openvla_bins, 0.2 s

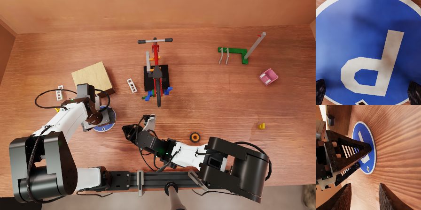R -127 102 729, -75 -28 60, 41 51 75, 30. L -246 77 792, 1 29 96, 95 -30 8, 88. Camera 786, -2 -32 -95

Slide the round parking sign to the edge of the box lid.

128 128 128 128 128 128 83 123 122 118 134 126 122 234
